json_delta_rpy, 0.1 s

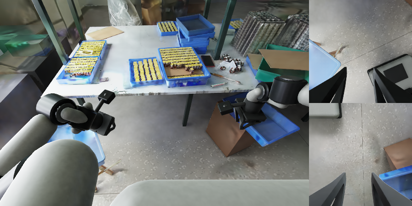R 428 -264 161, -1 0 -100, 100 0 -1, 35. L 413 244 175, 45 -21 -87, -43 -90 0, 37. Base. Camera 64 64 643, 71 1 -71, 0 -100 -1

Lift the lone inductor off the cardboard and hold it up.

{"right": {"grip": 0.39}, "left": {"grip": 0.42}, "base": {"forward": 4.9, "left": 0.4, "turn_left": 0.0}}
